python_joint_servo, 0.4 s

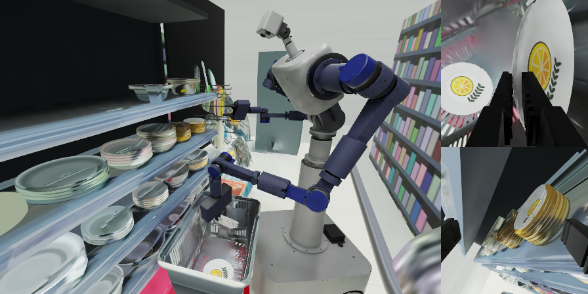R joints -119 96 127 -147 127 36 -40, 310 -401 121, 98 20 4, 14 -52 -84, 69. L joints 29 88 -51 -76 -34 88 11, 417 201 -242, -6 -29 -95, -74 -63 24, 6. Camera 484 982 377, -9 -93 -34, -99 10 0
right.servo_j([-2.084, 1.668, 2.215, -2.563, 2.217, 0.627, -0.691])
right.gripper.move(0.069)
left.servo_j([0.501, 1.535, -0.896, -1.319, -0.589, 1.543, 0.190])
left.gripper.move(0.006)

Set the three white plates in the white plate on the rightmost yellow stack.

left.servo_j([0.576, 1.437, -0.903, -1.723, -0.608, 1.699, -0.197])
left.gripper.move(0.000)
